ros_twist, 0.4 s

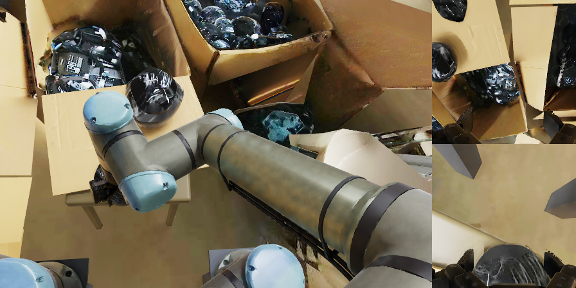R 214 53 253, -12 -6 -99, -40 92 0, 87. L 377 267 621, 47 -2 -88, 3 100 -1, 87. Camera -26 11 1000, 44 -21 -87, -8 -98 20

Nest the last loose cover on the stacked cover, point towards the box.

right_twist: {linear: {x: -0.009, y: -0.004, z: -0.010}, angular: {x: 0.00, y: 0.00, z: 0.00}}
right_gripper: {position: 0.088}
left_twist: {linear: {x: 0.000, y: 0.000, z: 0.000}, angular: {x: 0.00, y: 0.00, z: 0.00}}
left_gripper: {position: 0.087}
